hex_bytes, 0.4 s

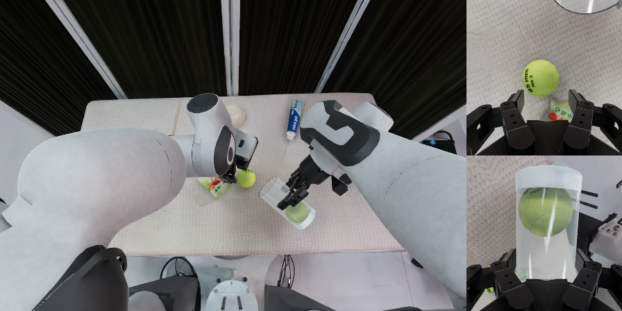R 150 710 167, -52 75 -40, -29 -60 -74, 72. L 20 762 265, 25 96 -14, -39 -3 -92, 57. Camera 858, 1 92 38, 100 -1 0

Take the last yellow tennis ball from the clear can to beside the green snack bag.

7A88237C77E59478EA9FE96884977177AA22997516
